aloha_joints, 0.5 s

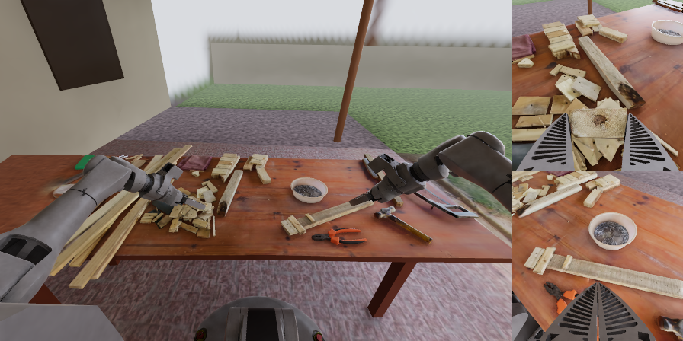R joints -56 -55 -16 -93 13 -59 57, 371 -336 131, 46 36 -81, 62 -78 1, 0. L joints 56 39 16 -79 -9 48 -47, 435 283 65, 55 -39 -74, -57 -82 0, 99. Base. Camera -236 24 615, 86 0 -51, 1 -100 1
[0.982, 0.678, 0.281, -1.382, -0.160, 0.844, -0.818, 0.83, -0.985, -0.961, -0.281, -1.619, 0.235, -1.029, 0.999, 0.00, 0.000, 0.000, 0.000]

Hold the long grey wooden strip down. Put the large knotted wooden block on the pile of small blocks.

[0.980, 0.674, 0.289, -1.317, -0.156, 0.783, -0.821, 0.65, -0.996, -0.972, -0.269, -1.629, 0.241, -1.032, 1.000, 0.00, 0.000, 0.000, 0.000]
